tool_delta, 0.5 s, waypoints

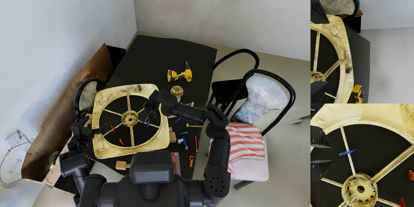R -50 1017 615, -7 98 19, -82 -17 54, 27. L -375 965 571, 25 27 93, 97 -2 -25, 108. Camera 1185, -1 82 57, 100 2 0

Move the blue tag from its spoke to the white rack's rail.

R536499540515488471499
